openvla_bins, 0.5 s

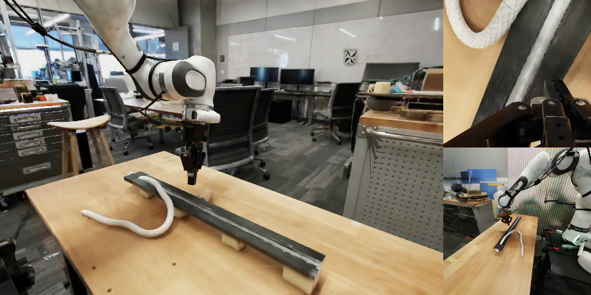R -87 96 691, -9 99 5, 29 -2 96, 0. Camera 410, 0 -95 -31

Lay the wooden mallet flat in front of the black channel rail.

130 121 162 143 140 125 163
